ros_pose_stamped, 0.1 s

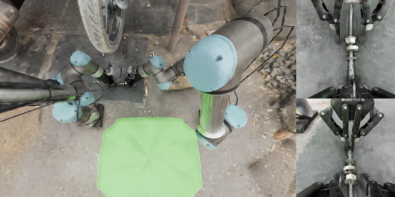R 256 176 36, -9 70 -71, 99 12 0, 42. L 243 268 35, 2 -26 -97, -99 -11 1, 9. Camera -103 1 769, 31 2 -95, 3 -100 -1
right_pose: {position: {x: 0.2557, y: 0.1759, z: 0.0364}, orientation: {x: -0.612, y: -0.693, z: -0.253, w: 0.287}}
right_gripper: {position: 0.0423}
left_pose: {position: {x: 0.2435, y: 0.2681, z: 0.0346}, orientation: {x: 0.739, y: -0.660, z: 0.095, w: 0.090}}
left_gripper: {position: 0.0091}

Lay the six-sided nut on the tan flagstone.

right_pose: {position: {x: 0.2557, y: 0.1767, z: 0.0332}, orientation: {x: -0.614, y: -0.691, z: -0.253, w: 0.286}}
right_gripper: {position: 0.0021}
left_pose: {position: {x: 0.2433, y: 0.2682, z: 0.0345}, orientation: {x: 0.740, y: -0.660, z: 0.094, w: 0.090}}
left_gripper: {position: 0.0000}
